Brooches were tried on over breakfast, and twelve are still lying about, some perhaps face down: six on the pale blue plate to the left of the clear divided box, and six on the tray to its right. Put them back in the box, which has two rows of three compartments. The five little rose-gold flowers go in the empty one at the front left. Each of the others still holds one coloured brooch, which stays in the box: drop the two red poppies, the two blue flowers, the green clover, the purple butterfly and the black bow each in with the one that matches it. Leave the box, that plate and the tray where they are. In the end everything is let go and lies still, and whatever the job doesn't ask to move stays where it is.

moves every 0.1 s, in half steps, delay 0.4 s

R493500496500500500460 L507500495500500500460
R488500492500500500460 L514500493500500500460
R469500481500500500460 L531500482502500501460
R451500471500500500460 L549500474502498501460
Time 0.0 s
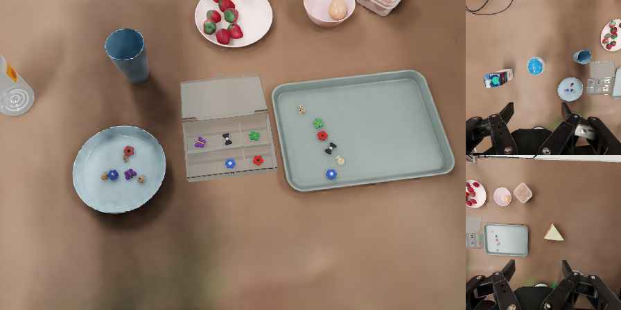C569 R637569372498600495599503517087e653516258 L386578346504600492599497509087e391519233

R424504456503502500473 L574510458504496501470
R408506441503504500479 L591518447506496502480
R388520427506504500494 L609540433509496502490
R379532417506504500500 L619556423510496504500
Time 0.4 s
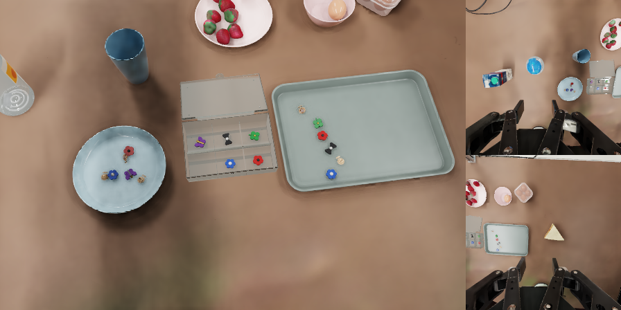C569 R635569371498600494598502517049e653516257 L388579345504600491600497509051e391519232

R367552409507504501500 L627582414510496504500
R361570401506504502500 L632600408510494504500
R355588396506506502500 L632618405510494504500
R350600392505506504500 L632630405510494501500
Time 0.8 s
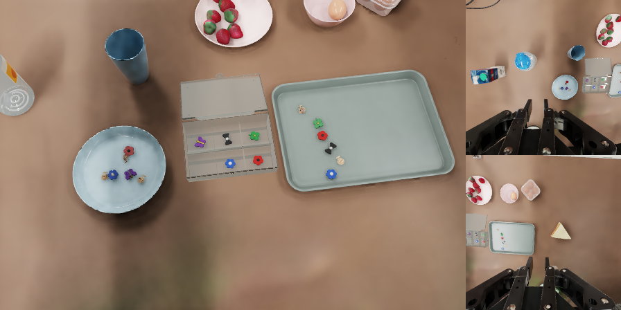C569 R621572365500600494598502518025e652516254 L401583340503600492599498510026e393518227

R347614389505506504500 L625638407510494501500
R347620389505506504500 L620640410508494499500
R355628393505506504500 L609640417507494498500
R359632397503506503500 L598636423507494498500
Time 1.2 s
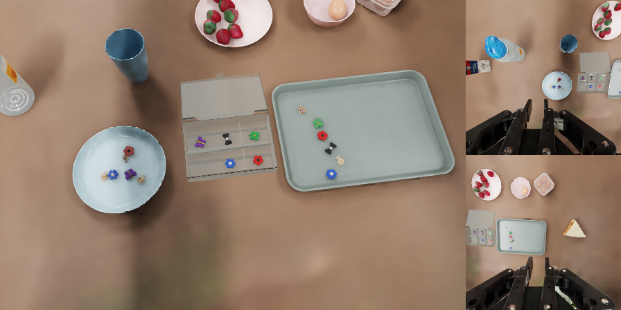C569 R599583353501600496598500518025e650515247 L422599330500600495599500511026e396516217

R369634407502506504500 L581628437505494497500
R373638417499506504500 L570624450504494495500
R387638432499506504500 L550614467504496495500
R399636442499506502500 L534604479
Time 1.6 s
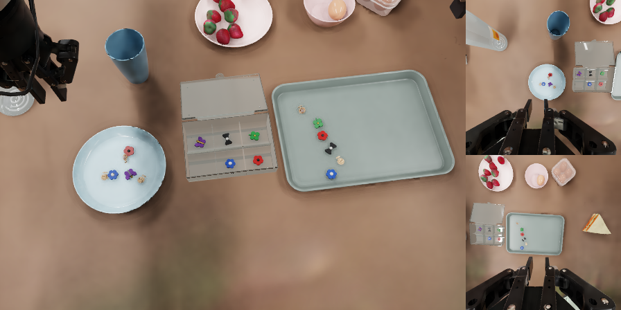C569 R575602338501600499598499517025e648515245 L440621318498600498599502512026e398516214

R419626456 L519584487
R435618468 L509566492
R456604481 L505540497
R475592489 L504522498
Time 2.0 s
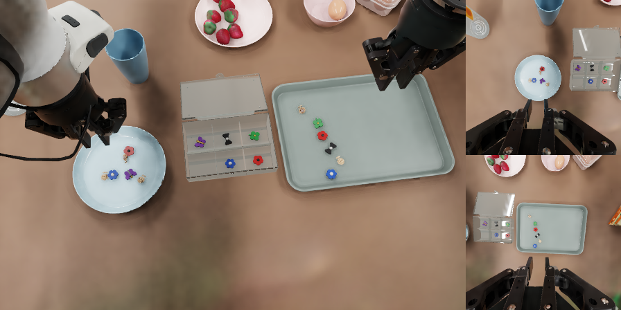C569 R558620325500600500599500516025e644516248 L449638311499600500599501513026e400516216

R490574496 L503508500
R497558497
R501536498
R501522498
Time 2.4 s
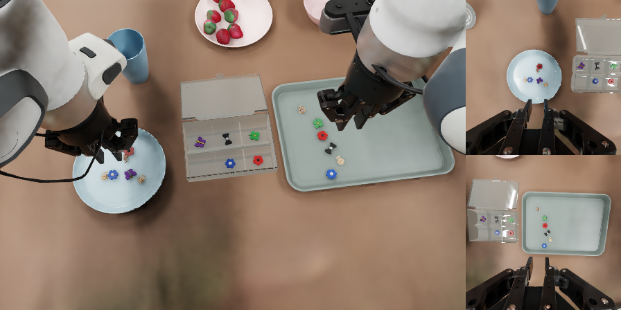C569 R547641318500600498599501515025e636519258 L450650308501600498599499514026e401517223

R502508501
hold
hold
hold
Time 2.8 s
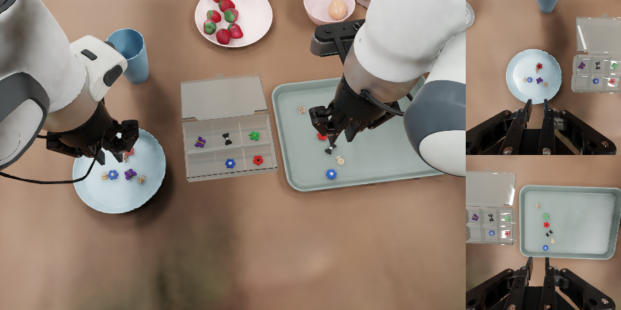C569 R546650317500600498599501515025e633521263 L451651308501600499599499514026e402517223

L497496500
L496496502
L496496502
L496496502
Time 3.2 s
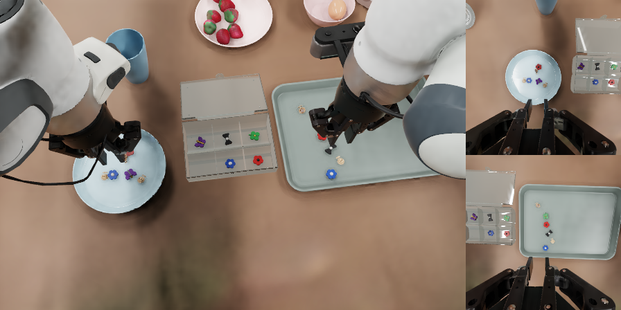C569 R547651317500600498599501515025e633521264 L451651308500600500599500514026e402517223

L497496500
L497496500
L498496499
hold
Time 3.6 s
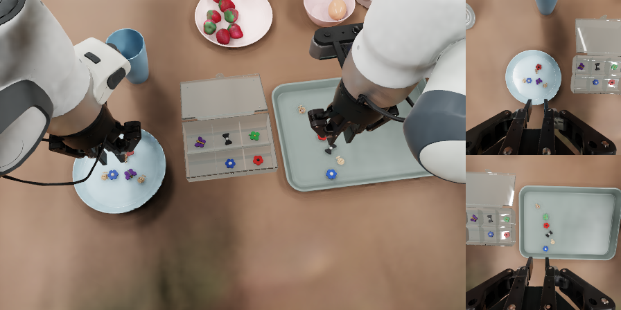C569 R546651317500600499599500514025e633521263 L451651308500600500599500514026e402517223

hold
hold
hold
hold
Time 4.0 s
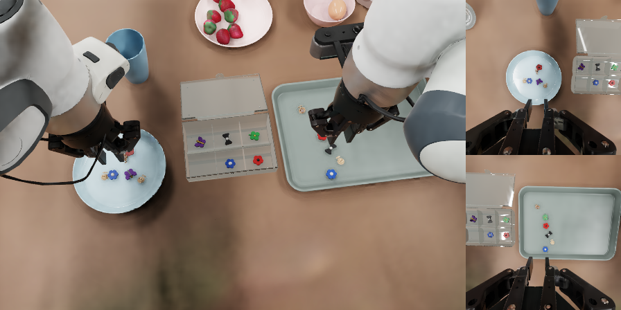C569 R546651318500600500599500514025e633521263 L451651309500600500599500514026e402517223

hold
hold
hold
hold
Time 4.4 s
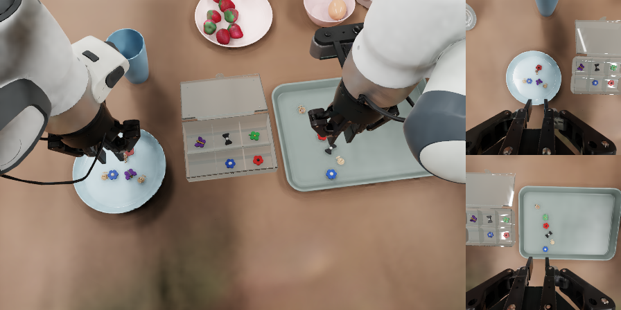C569 R546651318500600500599500514025e633521263 L451651309500600501599500514026e402517223

R502498507 L499500502497492500511
R502498513 L496500502497484500511
R502512531 L492500503497462500511
R502524547 L490500505497444500500
R500548561 L485508508497422500500
R496574568 L480514511497406500500
R492596567 L475530513497392500500
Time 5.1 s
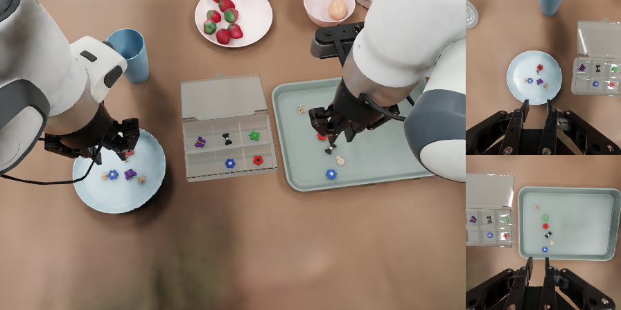C569 R547651318500600500599500514025e633521264 L450651309500600501598500519037e401517223

R488610563493498502500 L472544518498382499500
R488606548493498502500 L472560520500380500500
R487596534493498502500 L473576525498380499500
R487568521 L479586524498390499500
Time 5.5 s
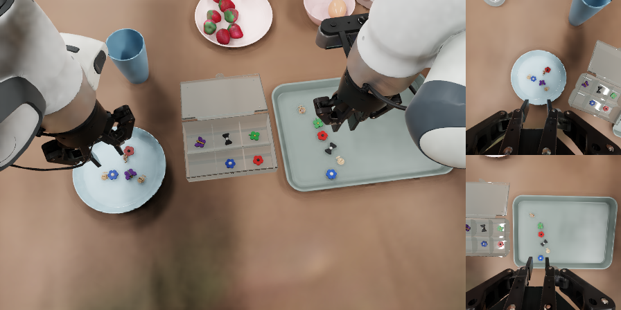C569 R550655326500600503599499513025e632523267 L449651309500600500583500556037e401517223

R487542512 L482592524497398497500
R487522509 L487594521497418497500
R488512508 L491592519498434496500
R488510508 L497588516498456496500
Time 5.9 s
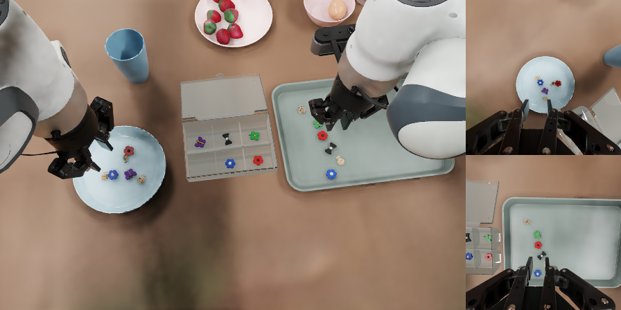C569 R550668331500600501599500514025e627528277 L444656311499600501535499594037e401518226

R489510506 L500584513497474497500
R489510506 L503576508497486497500
R489510506 L506570508498492499500
R490512505 L511562509
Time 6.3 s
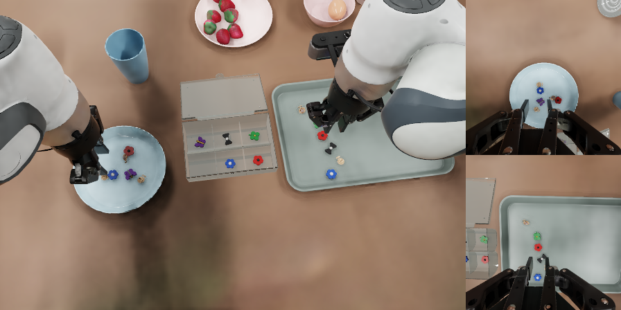C569 R550671332500600501599500514025e626530279 L440667312499600501494499600037e402520235

R493512505 L511558509
R495510503 L512550508
R499506502 L511544509
L512536510
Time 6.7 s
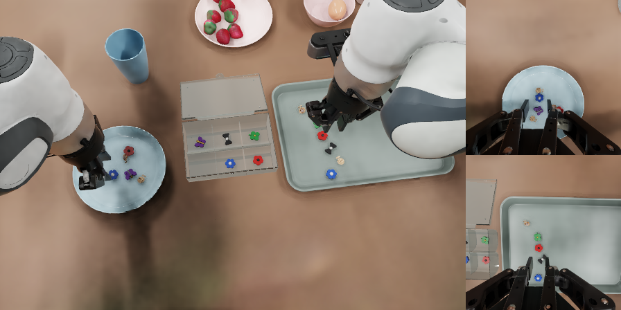C569 R550671332500600501599500514025e626530279 L439676312499600500487499599037e403523242

R503496500 L511532512
R504494498 L511526512
R504494498 L511524512
R504496498 L511522512
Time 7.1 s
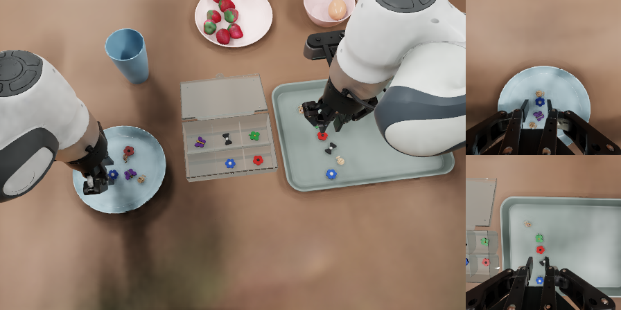C569 R549673333500600500599500514025e625531281 L439681311499600500487499599037e404525246

R504496498 L512522513
R504496498 L512522513
R503496497 L512522513
R503496497 L511520512
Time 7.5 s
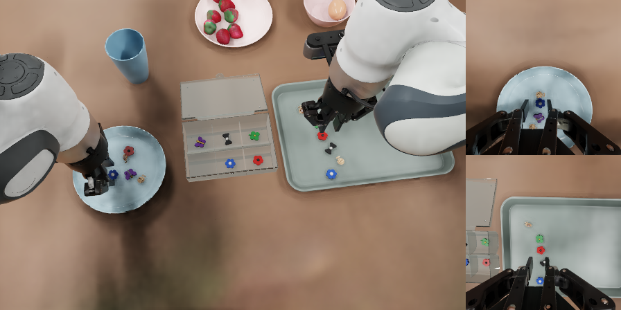C569 R548673333499600500599501514025e625532281 L439682311499600500487499599037e404526247

R504496498 L508516509
R504496498 L503510505
R503496500
R503496500 L500496500
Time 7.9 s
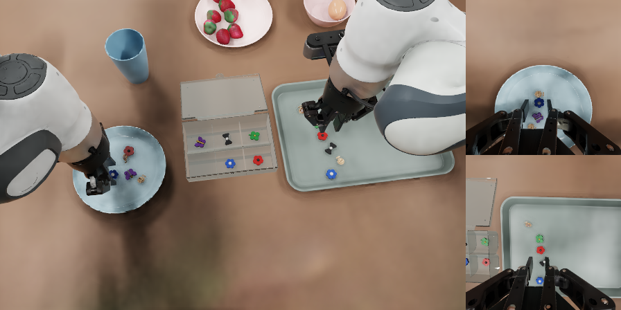C569 R548673333499600499599501514025e625532282 L440683312499600501486499599037e404526248

R503496500 L498492499
R503496500 L497492497
L498492496
L498492496
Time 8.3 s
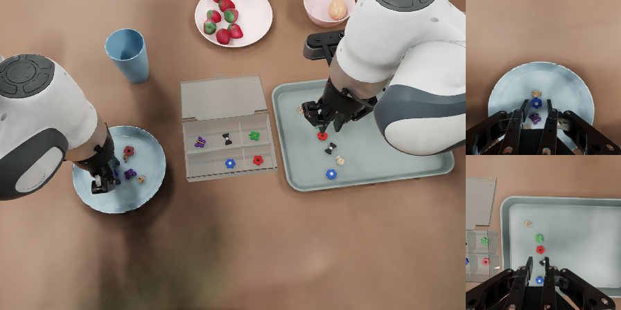C569 R549673333500600499599501514025e625532281 L441685313500600500486500599037e405528251

L498492496
L498492496
L498492496
L498492496
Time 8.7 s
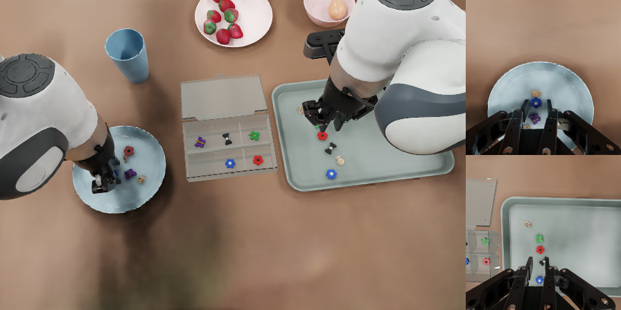C569 R549672333500600500599500514025e625531281 L441685313500600500486500599037e405528251

L497494495
L495498493
L497500492
L497500495
hold
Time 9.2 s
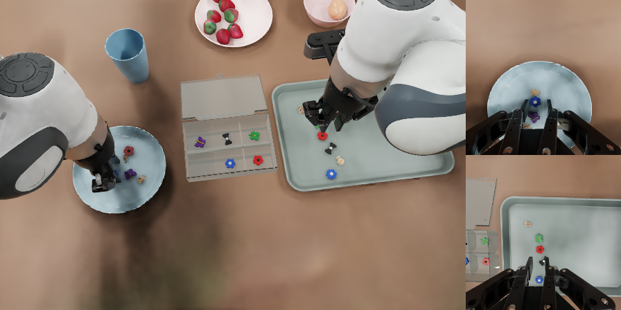C569 R549672333500600499599500514025e625531281 L441685314500600500486500599037e405528251

hold
hold
hold
R497508503500500500509 L500500500500500500463
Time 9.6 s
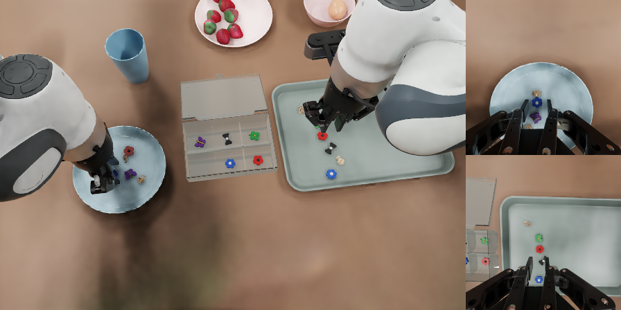C569 R549672333500600499599500514025e625531281 L440684313500600500486500599037e405528250

R495516509500500500509 L500500500500500500463
R495532512500500500509 L500500500500500500464
R493548515 L498500499500500500479
R491562513 L498490496500500500481
R487572509 L498480496500500500481
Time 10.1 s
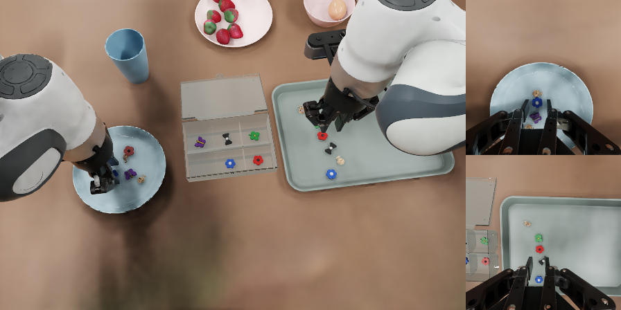C569 R549672333500600499599500514030e625531281 L440684313500600500486500599028e405528250

R483574507 L501458496500500500481
R482568506 L507440495
R480556504 L534434498
R479544506 L560434501
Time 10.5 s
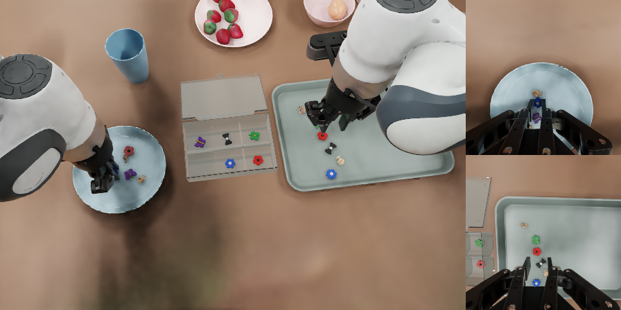C569 R551675334500600499599500514035e625532283 L440684313500600500486500599018e404527249

R479534509 L600454507
R479526509 L633474514
R479522509 L666494519495500496490
R479522509 L685508525494500495490
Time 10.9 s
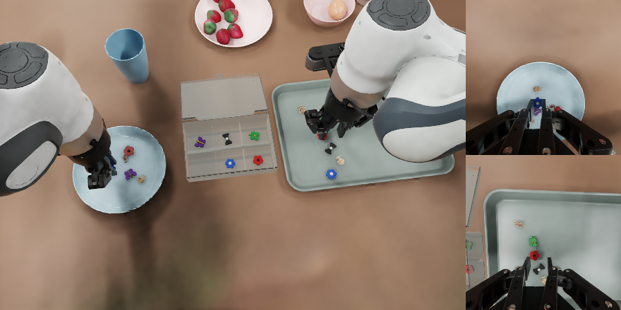C569 R551682333500600499599500515035e623535286 L441677313498600501486498599018e404525245

R479522509 L694522530493500496490
R479522509 L692532534493500496490
R481520507 L677538537491500498490
R485516505 L663538538493500499490
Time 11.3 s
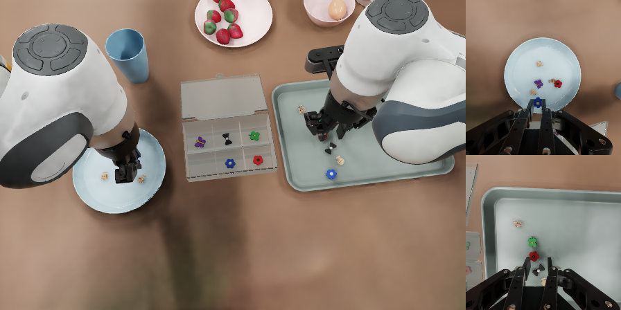C569 R552684333500600499599500516035e622536286 L458669314498600503487496599018e408524242

R490510505 L629538537
R497502503 L603538536
R502496501 L566548531
R503494500 L539558528e546550535
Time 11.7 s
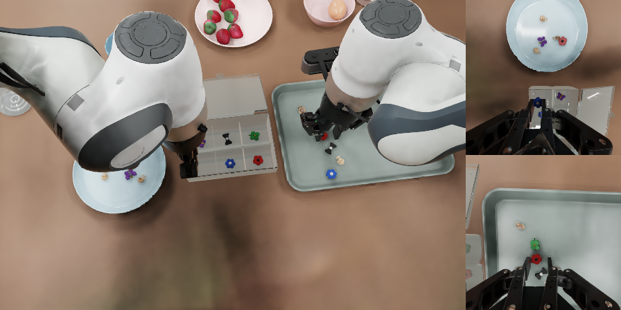C569 R550685334500600499599500515035e621537287 L481668315500600502487498599018e415529247

R504494498 L520564523e542544528
R504494498 L513566519
R504494498 L516560512
R504494498 L518552510
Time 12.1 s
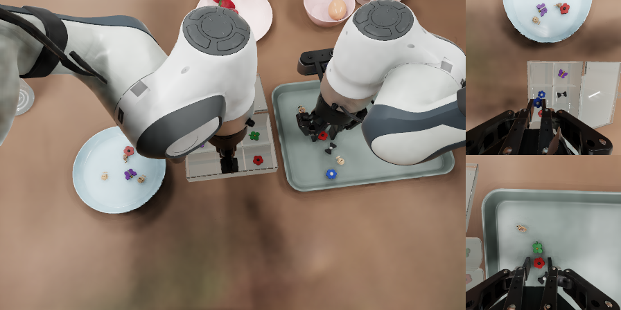C569 R548687334500600499599500514035e619539288 L498670318500600501487499599018e424536253

R504494498 L519542511
R504494498 L518534513
R504494498 L518528513e523522510
R504494498 L518526513e522520508
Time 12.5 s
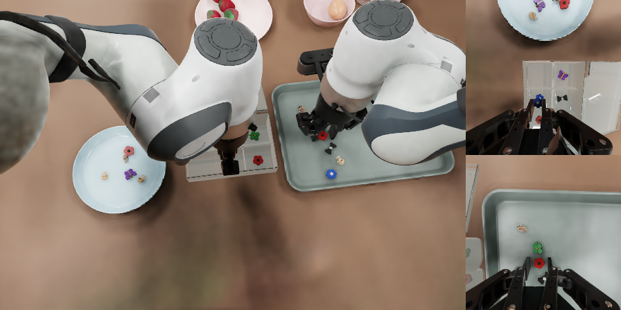C569 R548687335500600499599500514035e619539288 L498676318498600501487499599018e427539255

R505494497 L519526511
R505496497 L521526510497502495490
R507498495 L516524509497504495490
R504500495 L512520508
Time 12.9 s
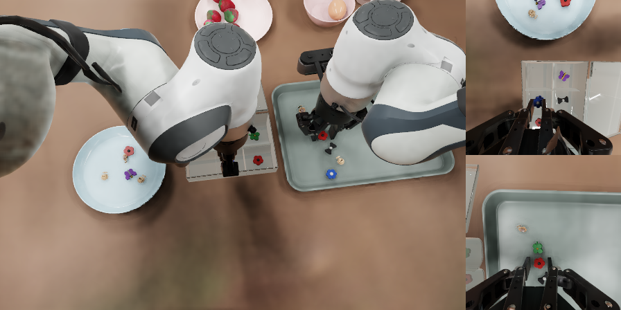C569 R548687335500600499599500514035e619539288 L497678319497600501487499599018e428540256

R503500497 L506514505
L503504503
hold
L500492497
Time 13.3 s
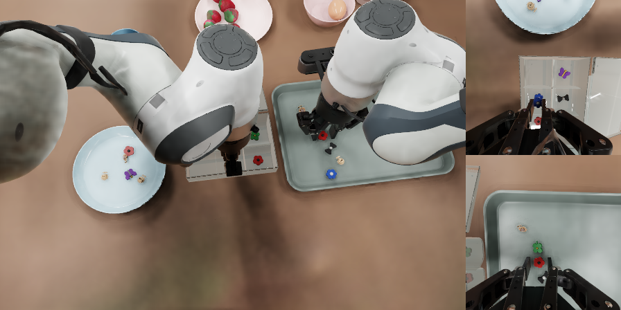C569 R549686335500600500599500514035e620539288 L499680319499600500487500599018e429541256

L498492496
L495494496
L495494496
L493494496
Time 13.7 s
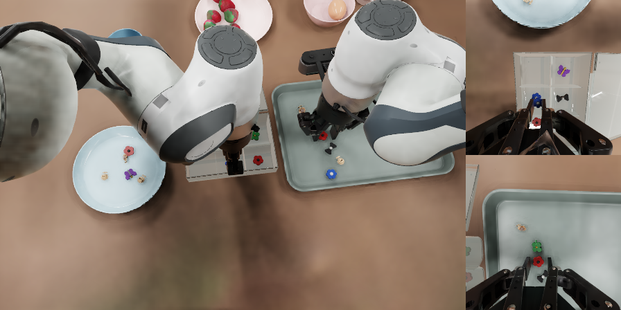C569 R549686334500600500599500514035e620538288 L500682320500600500487500599018e430543257

L493494496
L493494496
L494494495
L494496495
L494498495
L494498495
L495500496
hold
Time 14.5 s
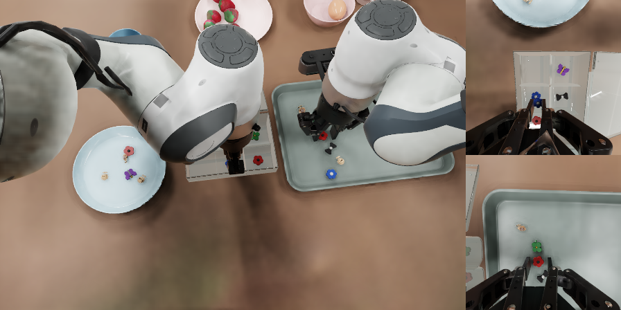C569 R549686334500600500599500514035e620538288 L501681321500600500488500599018e430543257

hold
hold
hold
hold
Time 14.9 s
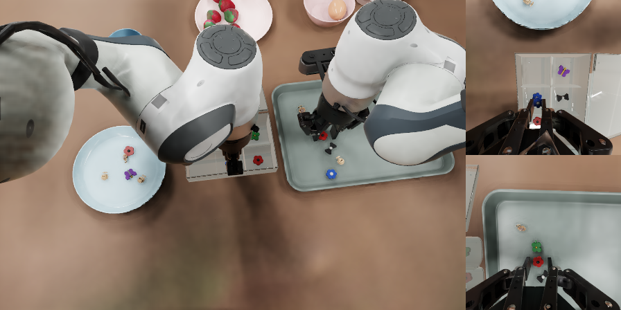C569 R549686334500600500599500514035e620538288 L500681320500600500488500599018e430542257

R500500500500500500465 L500500500500498500514
R500500500500500500465 L498500499500498500506
R501500498500500500466 L498490499500498500506
R501500498500500500480 L497480497
R503490497500500500480 L490464496
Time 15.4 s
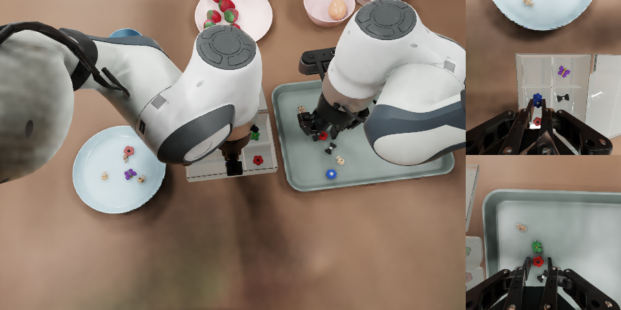C569 R549686334500600500599500514034e620538288 L500681320500600500488500599018e430542257

R504480495500500500480 L484448494
R504456495 L454450492500496500500e473458464
R504436493 L428458491500494500500e465452461
R482426484 L388474485500492500500
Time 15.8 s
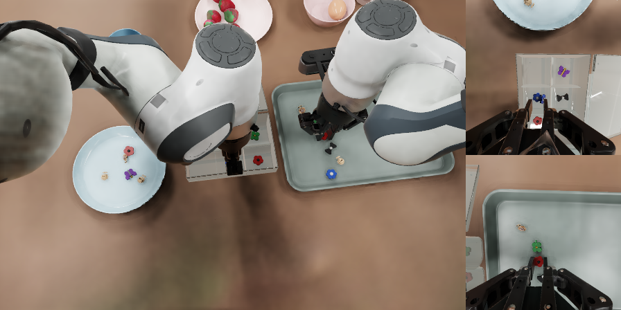C569 R549686334500600500599500514019e620538288 L500680320500600500487500599024e430541256

R460424476 L365488479502492501500
R422444462497504500490 L348494474501490498500
R393466455496506502490 L338496473503488497500
R367488449496506502490 L341494473503488497500
